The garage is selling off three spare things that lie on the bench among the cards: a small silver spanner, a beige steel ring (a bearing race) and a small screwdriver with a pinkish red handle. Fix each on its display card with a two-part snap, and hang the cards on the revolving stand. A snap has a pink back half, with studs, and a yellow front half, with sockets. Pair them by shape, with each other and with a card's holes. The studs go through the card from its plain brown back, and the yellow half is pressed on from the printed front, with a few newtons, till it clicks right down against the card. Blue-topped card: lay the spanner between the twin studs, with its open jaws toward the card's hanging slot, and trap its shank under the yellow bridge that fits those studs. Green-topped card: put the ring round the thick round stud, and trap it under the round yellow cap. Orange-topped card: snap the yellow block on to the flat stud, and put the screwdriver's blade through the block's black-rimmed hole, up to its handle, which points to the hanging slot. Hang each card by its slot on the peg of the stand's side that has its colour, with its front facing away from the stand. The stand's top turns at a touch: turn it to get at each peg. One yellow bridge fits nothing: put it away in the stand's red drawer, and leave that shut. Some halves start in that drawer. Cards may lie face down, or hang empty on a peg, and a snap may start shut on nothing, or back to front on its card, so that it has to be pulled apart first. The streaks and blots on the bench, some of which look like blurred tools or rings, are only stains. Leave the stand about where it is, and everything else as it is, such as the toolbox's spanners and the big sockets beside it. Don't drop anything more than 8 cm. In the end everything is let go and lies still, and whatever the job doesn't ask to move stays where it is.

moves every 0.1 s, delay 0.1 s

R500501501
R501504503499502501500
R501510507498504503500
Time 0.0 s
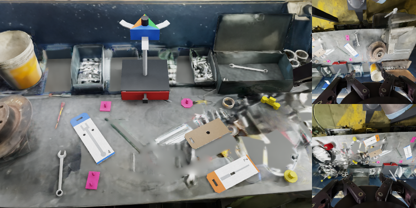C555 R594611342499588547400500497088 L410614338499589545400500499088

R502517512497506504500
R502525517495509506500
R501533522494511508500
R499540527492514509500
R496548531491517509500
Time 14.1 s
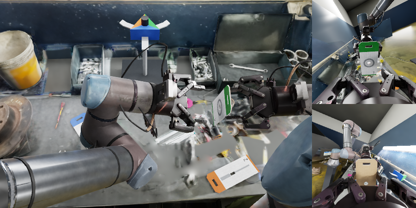C555 R550638346402517504497465594070 L543647351590540518502537407088

L503502496
L501501498
hold
hold
hold
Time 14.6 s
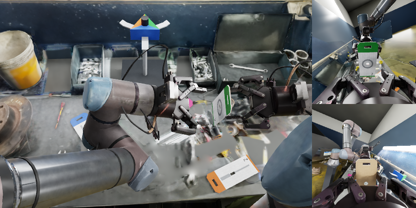C555 R550638346402517504497465594070 L544647350591539517503534406088

L502502500
L504502500
L507503501
L509503502
L510503502
L510503502501500499500
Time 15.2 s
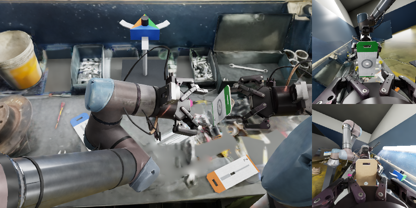C555 R550638346402517504497465594070 L545649350591539517503534406088

L510503502
L510503503
L509502503
L508502503
L508502502
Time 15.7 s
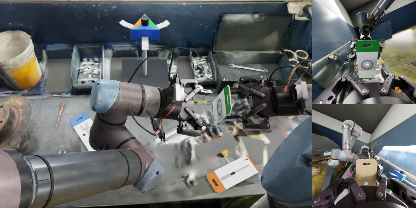C555 R550638346402517504497465594070 L548650350591538517503534406088

L507501502
L507501502500500499500
L506501502
L505501502
L504500502
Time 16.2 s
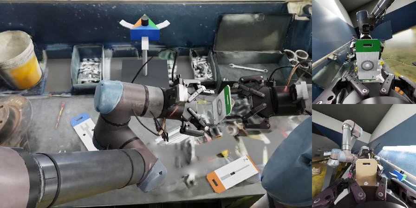C555 R550638346402517504497465594070 L550651351591538517503534406088

L504500502
L504500502
L504500501
L504500501
L504500501
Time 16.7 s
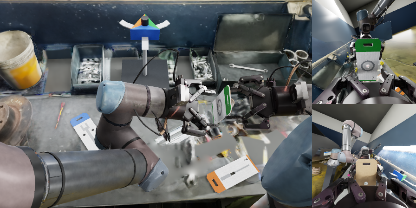C555 R550638346402517504497465594070 L551651351591537517503534406088

L504501502
L504500502
L504500502
L504500502
L503500501
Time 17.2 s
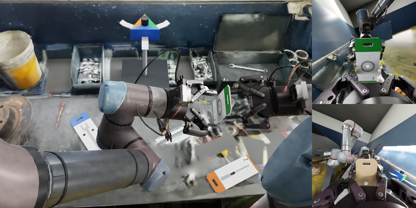C555 R550638346402517504497465594070 L552651351591537516503534406088

L502500501
L502499501
hold
hold
L500499501500500500475
L500499501500500500475
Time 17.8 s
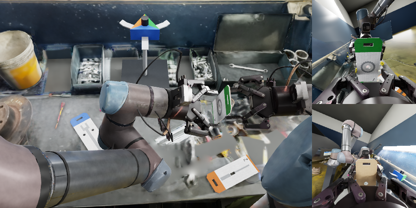C555 R550638346402517504497465594070 L553651351591537517503534406088

L500500501500500500475
hold
L499501500500500500490
L499501500500500500493
L499501500500500500493
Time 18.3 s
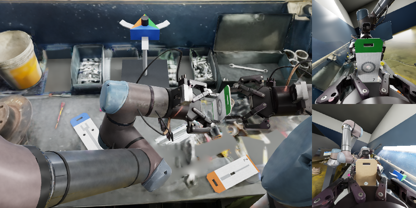C555 R550638346402517504497465594070 L553651352591537517503534406070

L499501500500500500493
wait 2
R500500500500500500518 L500501500500500500460
R500499500500500500518
R500500500500500500518
R500500500500500500518
R502500500500500500513
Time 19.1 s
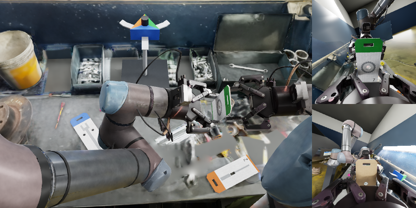C555 R550638346402517504497465594081 L553651352591537517503534406070

R504499500
R507499500
R510498500
R512498500
R510498500
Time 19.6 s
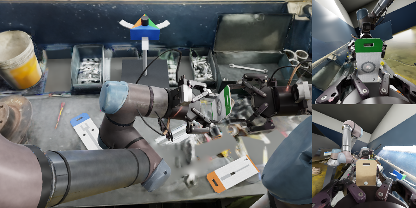C555 R551638346402517504497465594087 L553652352591537517503534406070

R510499500
R509499500
R509499500
R509499500
R509499499
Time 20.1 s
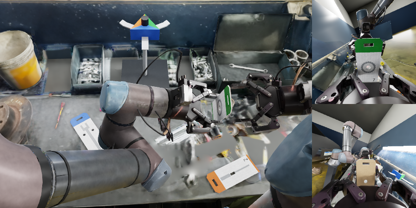C555 R554637346402517504497465594087 L553652352591537517503534406070

R508499499
R508499499
R507499500
R506499500
R506499500
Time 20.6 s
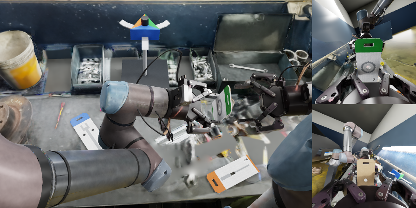C555 R556637346402517504497465594087 L553652352591537517503534406070

R505499500
R505499500
R505499500
R505499500
R504500500
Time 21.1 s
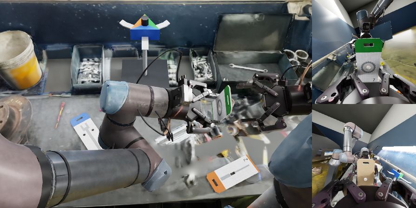C555 R558637346402517504497465594087 L553652352591537517503534406070

R504500500
R504500500
R504500500
R505499500
R505499500
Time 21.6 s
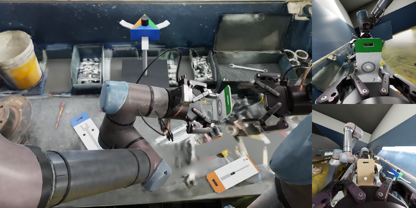C555 R559637346402517504497465594087 L553651352591537517503534406070

R504499500
R503500500
hold
hold
hold
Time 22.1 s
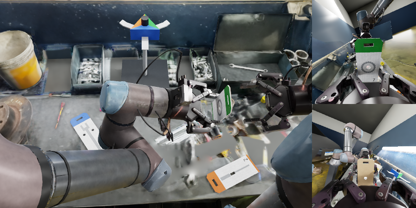C555 R560636346402517504497465594087 L553651352591537517503534406070

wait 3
R500502499
R501507497502499498500
R502515493504497495500
R504526489506495492500
R508537484509492488500
R512548480512490484500
R517558477514488480500
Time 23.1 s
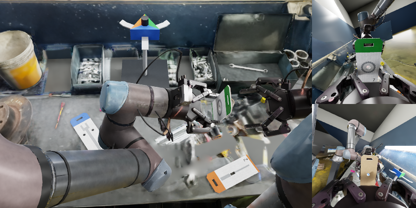C555 R561642343403523501492461592087 L553651352591537517503534406070

R522567475515486476500
R528574475516485473500
R535579475517484470500
R542582476517484467500
R550583477516483464500
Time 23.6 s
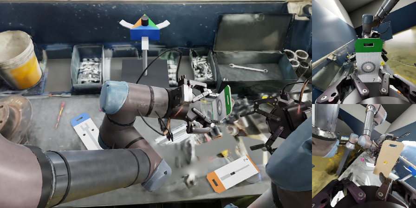C555 R569662336412546493468452582087 L553651352591537517503534406070

R557582479515484462500
R563578481514485461500
R568572484513486460500
R571564486512487460500
R572555487510488460500
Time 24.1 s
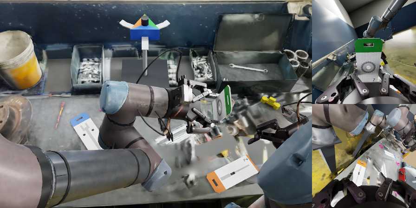C555 R586686331437577491438457566087 L553651352591537517503534406070

R572545488509490461500
R570536489508492463500
R567527490507494465500
R561519490506495468500
R554512491505497471500
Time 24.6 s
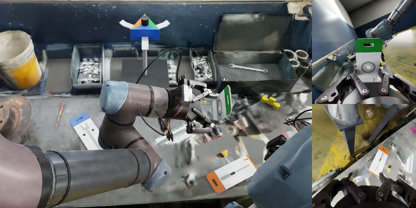C555 R607700328472596495419479555087 L553651352591537517503534406070

R545507492504498475500
R536503493503498480500
R526501495502499486500
R516500496501499491500
R509500497500500495500
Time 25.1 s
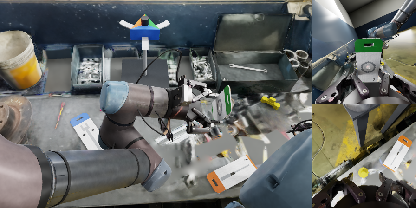C555 R620702327496600500414497552087 L553651352591537517503534406070

R504500498
hold
hold
hold
hold
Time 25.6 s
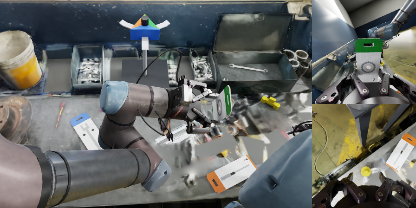C555 R622702326500600500414500552087 L553651352591537517503534406070

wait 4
L500501501
L502504505503500502490
L506508511505501504490
L510515519509501508490
L515522526513501511490
L518529533516502515490
L521535538520503518490
L523541543523505522490
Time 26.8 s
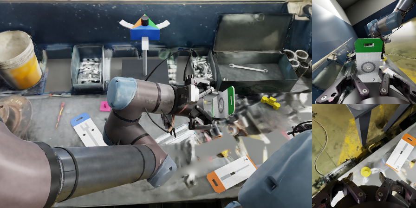C555 R622702326500600500415500552087 L556656358588543520499543410070

L523546546525507525490
L523550549527509528490
L521554550528511532490
L519556550529514534490
L516557549529517537490
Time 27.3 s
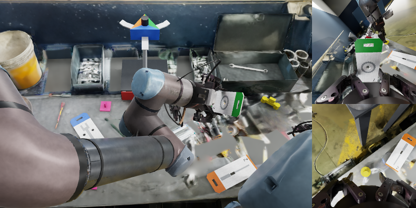C555 R622702326500600500414500552087 L562670372576560527478562424070

L512558548528520539490
L509557545527523540490
L505555543526525542490
L502552540524527542490
L499549537522528542490
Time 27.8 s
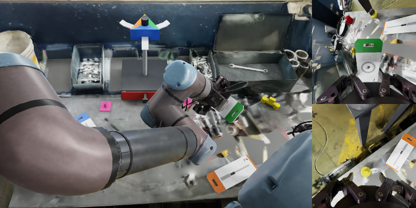C555 R622702326500600500414500552087 L565686386553578533439563451070

L497545534519529541490
L495541530517530540490
L493536527514529539490
L492531524512528536490
L492527520510526533490
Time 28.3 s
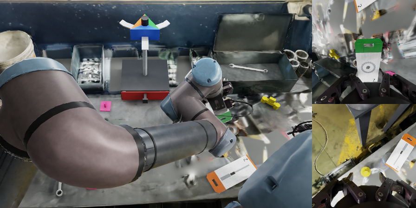C555 R622702326500600500414500552087 L564699397527589537408535484070

L493522517508523529490
L494518514506520525490
L495514511504516520490
L496510508502512515490
L498506505501508510490
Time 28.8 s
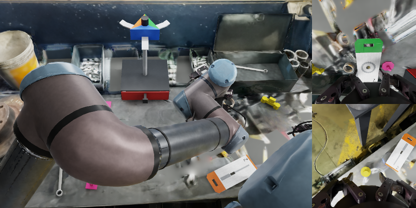C555 R622702326500600500414500552087 L561706402510591539401507508070

L499504502501505506490
L500502501501503503490
hold
hold
hold
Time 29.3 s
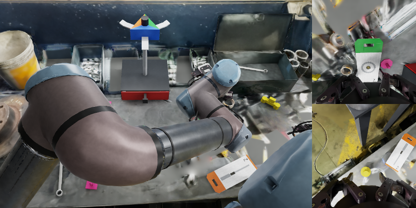C555 R622702326500600500414500552087 L561707403506592540401501513070

hold
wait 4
L497501500499498500490
L495501501499497500490
L490501503499494500490
L485501505499491500490
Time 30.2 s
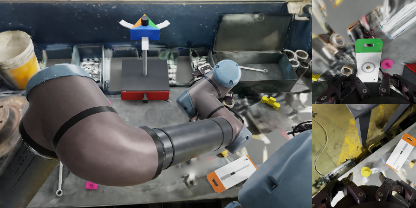C555 R622702326500600500414500552087 L561707403506591540401501513070

L481500507500489500490
L478500508500488500490
L477498509500487500490
L476498509500487500490
L476498509500486500490
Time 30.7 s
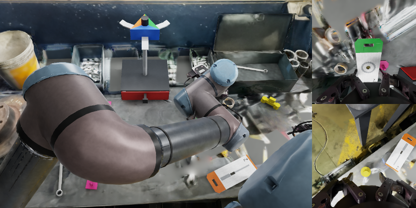C555 R622702326500600500414500552087 L556708404501592540400501502070

L475498509500486500490
L475498509500486500490
L475498509500486500490
L475498509500486500490
L476498509500486500490
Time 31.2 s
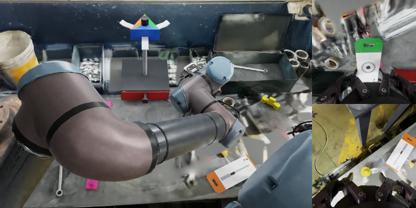C555 R622702326500600500414500552087 L549708406496592540401501488070

L476498509500486500490
L476498509500486500490
L479499508500488500490
L483500508500490500490
L488502506500493500490
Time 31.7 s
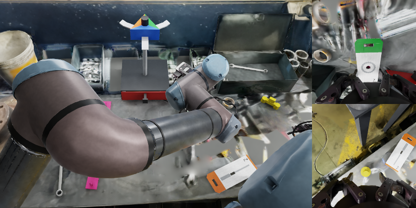C555 R622702326500600500414500552087 L542709408490592538403500474070

L492503504500496500490
L495506503
L497508502
L498510501
L499510501
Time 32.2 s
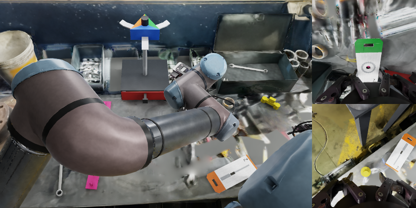C555 R622702326500600500414500552087 L540710409488592538405500470070

L499512500
L499513500
L500512498
L502511496
L505508491
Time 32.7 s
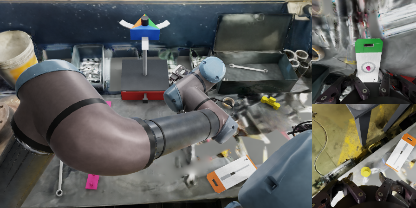C555 R622702326500600500414500552087 L539713409488592538405500470070

L509505488
L510503485
L511502484
L509501487
L509499487
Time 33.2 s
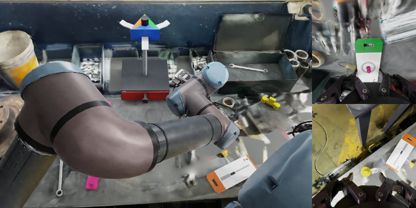C555 R622702326500600500414500552087 L542715406488592538405500469070

L509499487
L508499488
L507499488
L507499489
L505499492500500500517
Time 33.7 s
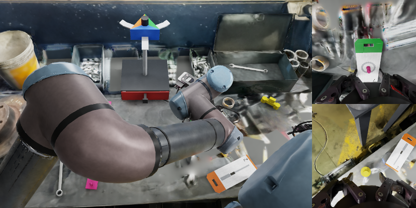C555 R622702326500600500414500552087 L545715403488592538405501469070

L503499494500500500517
L502499496500500500517
L501499498500500500517
L500497499500500500514
L500495500
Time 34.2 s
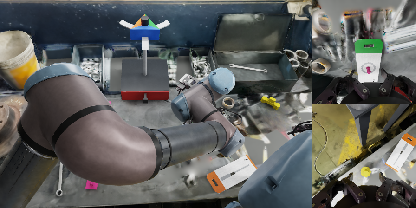C555 R622702326500600500414500552087 L546715401488592538405500469087

L500490500
L500486500
L500482500
L500479500
L501480500
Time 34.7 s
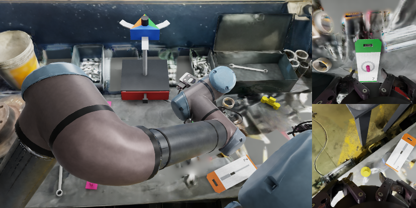C555 R622702326500600500414500552087 L546713401488592538405500469087

L501482500
L501486500
L500490501
L500493501
L500495501
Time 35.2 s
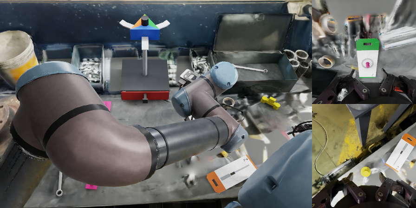C555 R622702326500600500414500552087 L546709401488592538405500469087

L500496501
L500497501
L500498501
hold
hold
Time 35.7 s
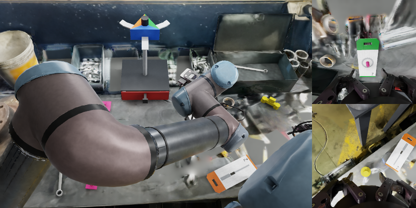C555 R622702326500600500414500552087 L546708401488592538405500469087

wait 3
L506500500499502500500
L520500502498508500500
L541500504497516500500
L563502505495525501500
L581502505495532501500
L591501504495537501500
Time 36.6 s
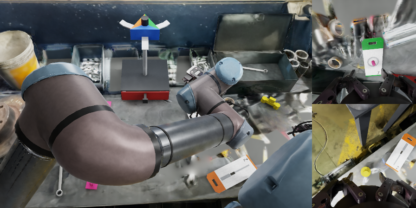C555 R622702326500600500414500552087 L554707403493592537402500480087

L592501502496538500500
L583501500497535500500
L565502499498528500500
L544502498499519500500
L526503498499512500500
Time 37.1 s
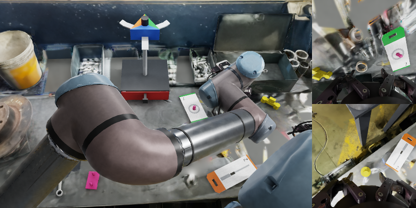C555 R622702326500600500414500552087 L578706405505594534401500516087

L514503498499506500500
L507504498499503500500
L503504498
L502504498
L501503498
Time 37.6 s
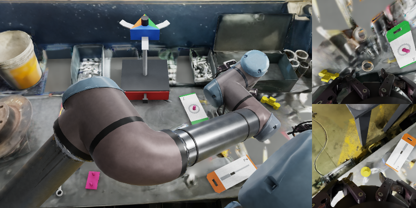C555 R622702326500600500414500552087 L583706405508594533403500523087

L501503498
L500502499
hold
hold
hold
